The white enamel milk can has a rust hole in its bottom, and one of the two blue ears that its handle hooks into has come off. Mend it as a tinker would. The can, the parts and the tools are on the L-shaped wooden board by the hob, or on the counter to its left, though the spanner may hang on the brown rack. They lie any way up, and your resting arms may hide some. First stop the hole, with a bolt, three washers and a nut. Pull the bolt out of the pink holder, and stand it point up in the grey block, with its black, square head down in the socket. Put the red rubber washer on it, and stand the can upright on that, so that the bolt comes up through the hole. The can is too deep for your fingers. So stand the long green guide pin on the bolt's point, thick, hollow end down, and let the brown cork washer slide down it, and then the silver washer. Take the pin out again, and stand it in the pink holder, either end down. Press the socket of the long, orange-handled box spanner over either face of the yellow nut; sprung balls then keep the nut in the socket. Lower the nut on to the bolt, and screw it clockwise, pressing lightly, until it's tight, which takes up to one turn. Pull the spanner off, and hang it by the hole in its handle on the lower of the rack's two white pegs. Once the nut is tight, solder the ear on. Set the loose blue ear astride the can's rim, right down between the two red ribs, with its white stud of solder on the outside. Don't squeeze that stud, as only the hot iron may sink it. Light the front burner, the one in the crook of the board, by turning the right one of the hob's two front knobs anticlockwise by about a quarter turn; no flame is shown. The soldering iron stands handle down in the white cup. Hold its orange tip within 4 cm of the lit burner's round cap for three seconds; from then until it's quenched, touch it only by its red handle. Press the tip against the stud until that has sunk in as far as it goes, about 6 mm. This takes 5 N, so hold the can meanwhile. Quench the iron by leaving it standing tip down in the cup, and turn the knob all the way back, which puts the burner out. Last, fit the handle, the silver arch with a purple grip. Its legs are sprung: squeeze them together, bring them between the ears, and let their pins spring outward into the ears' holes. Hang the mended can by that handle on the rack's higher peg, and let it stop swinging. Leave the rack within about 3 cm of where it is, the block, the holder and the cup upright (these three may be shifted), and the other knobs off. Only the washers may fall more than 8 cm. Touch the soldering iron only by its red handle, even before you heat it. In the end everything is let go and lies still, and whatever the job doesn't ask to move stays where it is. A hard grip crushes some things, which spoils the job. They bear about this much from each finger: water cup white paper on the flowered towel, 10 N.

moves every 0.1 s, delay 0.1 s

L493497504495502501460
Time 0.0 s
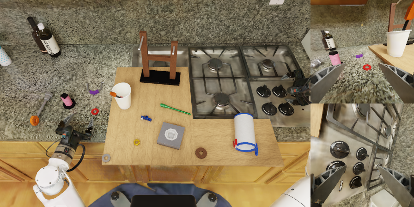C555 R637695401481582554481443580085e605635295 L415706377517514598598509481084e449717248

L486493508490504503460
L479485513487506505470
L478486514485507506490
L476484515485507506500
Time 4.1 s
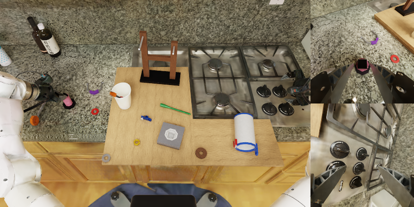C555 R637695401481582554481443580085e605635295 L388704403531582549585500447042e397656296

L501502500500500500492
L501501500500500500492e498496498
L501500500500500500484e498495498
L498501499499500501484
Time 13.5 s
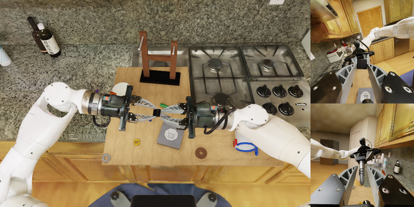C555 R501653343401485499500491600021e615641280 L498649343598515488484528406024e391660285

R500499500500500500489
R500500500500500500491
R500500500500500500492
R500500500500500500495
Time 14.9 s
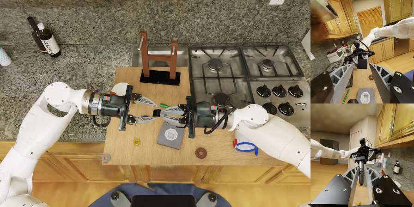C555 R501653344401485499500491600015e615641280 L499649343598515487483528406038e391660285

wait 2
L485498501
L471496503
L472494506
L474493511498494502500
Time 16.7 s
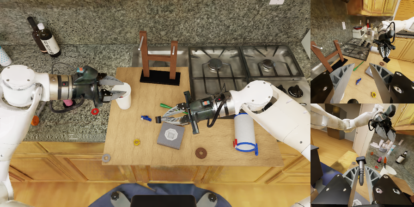C555 R504664346407535491480471594015e611631284 L471643366586542529532500405038e386650278

R502508505510496484500
R502509504510496484500
R502509504509496483500
R501509504509495483500
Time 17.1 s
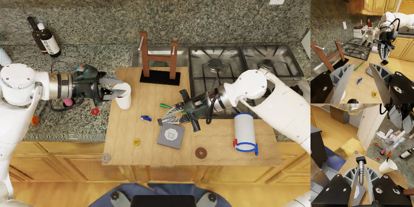C555 R506669348419558492468466588015e608625287 L471643366586542529532500405038e386649278

R501510504509495484500
R502511504509496483500
R502511503509496483500
R501510502509496483500
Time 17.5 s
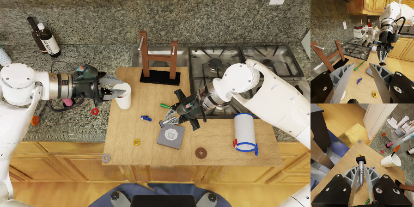C555 R507673350435576497454464581015e603618290 L471643366586542529532500405038e386649278

R502511503509496483500
R502511503509495483500 Le498496496
R502511503509495483500 Le498495496
R501511503509496483500
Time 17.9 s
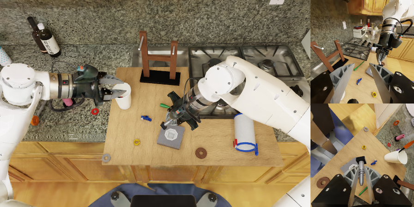C555 R509677351455589505442467574015e597611292 L471643366586543529532500405038e386649278

R501510502509496483500
R502510502509495482500
R502511503509495482500
R502511503509495482500
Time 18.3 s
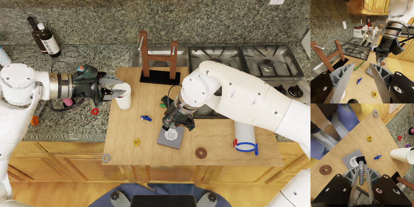C555 R510681353477596515431473567015e588604294 L471643366586542529532500405038e386648278

R502511503509495483500
R502511503509496483500
R502511503509496482500
R501510502508495482500
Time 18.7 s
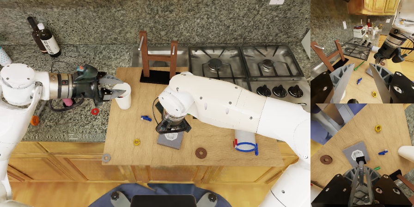C555 R512686355500596526422483561015e578598296 L471643366586542529532500405038e386648278

R500507501505497489500
R500506501505497491500
R502506504506497490500
R501507502506497489500
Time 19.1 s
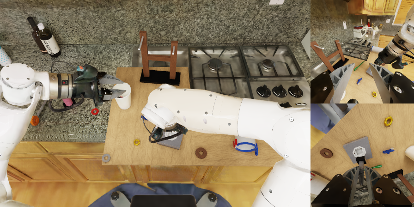C555 R512688355513593534418491556015e568595297 L471643366586542529532500405038e386648278

R501505501503498493500
R501504501503498492500
R503505504505498490500e474492498 Le499496496
R501506503505498490500e472493497 Le499495496
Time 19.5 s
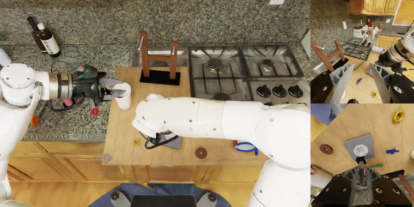C555 R513690356523589540416498554015e561593297 L471643366586542529532500405038e386648277

R500503501503499495500
hold
R501499502
R501499502
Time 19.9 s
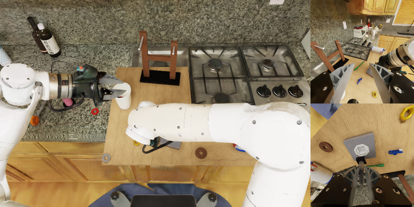C555 R512691356526587542415500553015e556592297 L471643366586543529532500405038e386647277

R501499502
hold
hold
hold
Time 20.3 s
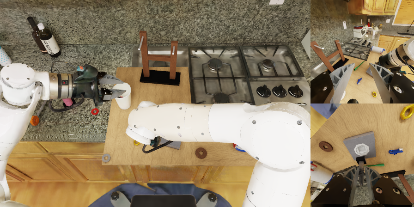C555 R513691356526587542415500553015e556592297 L471643366586542529532500405038e386647277

hold
R500511500
R499520499501501501500
R500519496
R500516496499501501500
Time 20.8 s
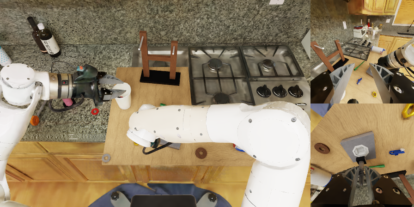C555 R512696356526586543416498554015e555593299 L471643366586542529532500405038e386647277

R500515498
R501514497499501501500
R500511497
R500510498
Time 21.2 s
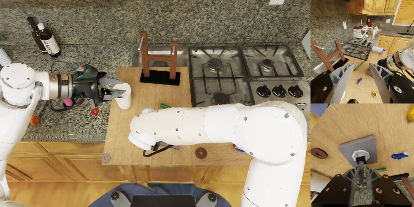C555 R512700356525587543417497555015e555595301 L471643366586542529532500405038e386647277

R500509498
R500509498
R500507499
R500507498
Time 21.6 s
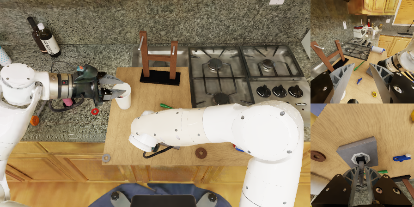C555 R512703356525587543417497555015e554596302 L471643366586542529532500405038e386647277

R500508498
R501507498
R500505498500500500516
R499503498500500500516
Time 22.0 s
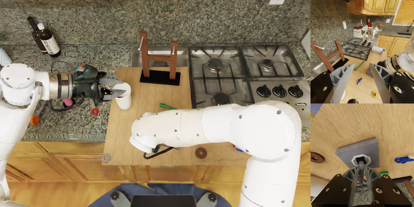C555 R513704356525587543417497556019e554597302 L471643366586542529532500405038e386647277

R499503498499500500511
R499502498
R500502498
R500501498
